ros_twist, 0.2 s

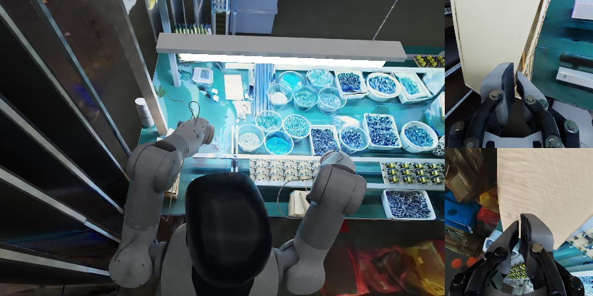R 287 -472 126, -21 -27 -94, 87 39 -31, 0. L 449 189 173, 7 39 -92, 5 -92 -39, 0. Camera -88 0 1198, 50 1 -87, 4 -100 2

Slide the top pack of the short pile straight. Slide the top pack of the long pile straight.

right_twist: {linear: {x: 0.015, y: -0.144, z: 0.001}, angular: {x: 0.27, y: -0.33, z: -0.54}}
right_gripper: {position: 0.000}
left_twist: {linear: {x: 0.098, y: -0.036, z: 0.000}, angular: {x: 0.22, y: -0.06, z: 0.00}}
left_gripper: {position: 0.000}
